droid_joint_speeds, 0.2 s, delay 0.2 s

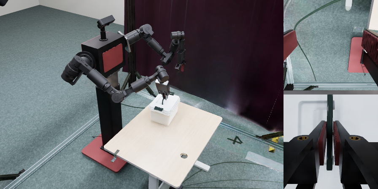R joints -30 85 73 -70 54 98 -43, 452 74 186, -6 42 -91, 99 12 -1, 9. L joints 50 71 -96 -114 -47 142 -49, 383 466 193, 3 0 -100, 1 -100 0, 86. Camera 1195 -1370 1320, -46 69 -56, 83 55 0

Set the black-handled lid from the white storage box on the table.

[0.15, -0.01, 0.06, 0.00, 0.04, 0.14, 0.05, 1.00, 0.00, 0.00, 0.00, 0.00, 0.00, 0.00, 0.00, 0.00]
